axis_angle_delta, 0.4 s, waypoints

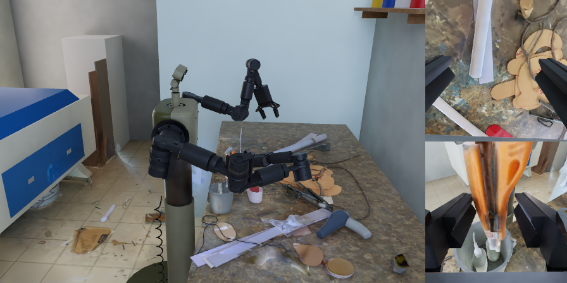R 325 -204 231, -78 53 -34, 57 82 -1, 41. L 553 409 263, 38 0 -92, 76 -57 31, 78. Base. Camera 339 -1721 887, -6 94 -34, 100 6 0

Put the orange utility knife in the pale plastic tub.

right position: -0.2 0.0 -4.3; rotation: -0.73 -0.45 0.52 0.2; gripper: 3.0
left position: 0.0 0.0 0.0; rotation: 0.28 -0.86 0.43 0.1
base: 0.0 0.0 0.0
